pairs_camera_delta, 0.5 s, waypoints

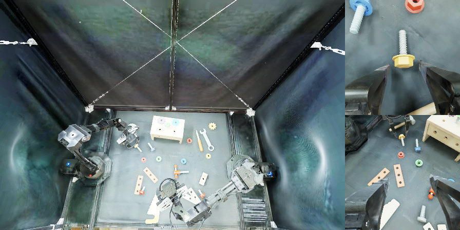R -43 335 913, -47 -36 80, 83 -50 26, 59. L -249 198 1253, 38 73 56, -72 62 -32, 43. Camera 1240, 3 -44 -90

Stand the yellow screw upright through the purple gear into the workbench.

R: position x=+0 y=+0 z=+0 grip=+1 | L: position x=+0 y=+1 z=+0 rotation rx=+0.0 ry=+0.0 rz=+0.0 grip=-31
